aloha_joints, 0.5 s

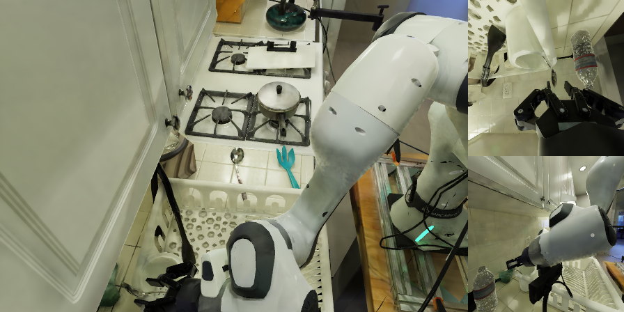R joints 20 30 19 -109 -105 133 134, 651 359 180, 85 -14 -50, 21 97 8, 38. Camera 447 557 852, 9 -65 -75, -99 -14 0
[0.350, 0.529, 0.330, -1.898, -1.829, 2.324, 2.331, 0.45]

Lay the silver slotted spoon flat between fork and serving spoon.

[0.345, 0.585, 0.309, -1.836, -1.860, 2.345, 2.310, 0.45]
